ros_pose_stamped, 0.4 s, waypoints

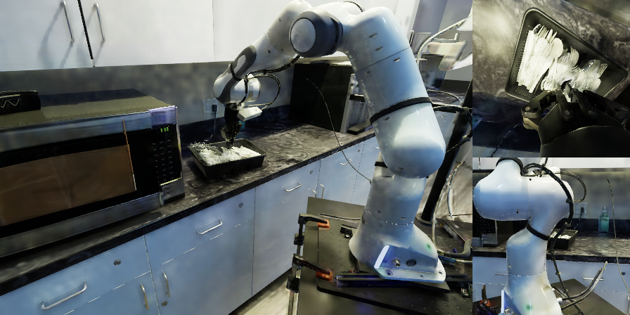R 565 -390 113, 13 -4 -99, 34 94 0, 19. Camera 230 618 511, 26 -87 -41, -96 -29 0
pose: {position: {x: 0.5649, y: -0.3903, z: 0.1126}, orientation: {x: 0.173, y: 0.983, z: -0.010, w: 0.066}}
gripper: {position: 0.0191}

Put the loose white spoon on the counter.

pose: {position: {x: 0.5333, y: -0.4025, z: 0.0749}, orientation: {x: 0.209, y: 0.978, z: 0.004, w: 0.027}}
gripper: {position: 0.0190}
